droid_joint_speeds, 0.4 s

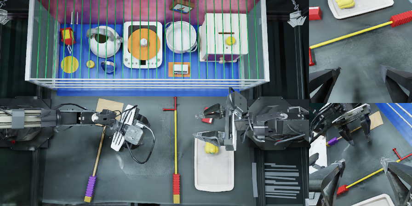R joints 1 -42 64 -33 2 70, -9 -149 195, -1 90 -43, 81 -24 -53, 60. L joints 4 7 37 -83 18 100, -41 17 77, -28 -68 -68, -93 38 1, 60. Camera -1 -7 853, 9 -2 -100, 0 -100 2

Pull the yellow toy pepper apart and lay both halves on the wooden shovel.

[0.15, 0.01, -0.09, 0.87, 0.53, -0.18, 0.00, 0.19, 0.08, 0.14, -0.72, 0.73, 1.12, 0.00]
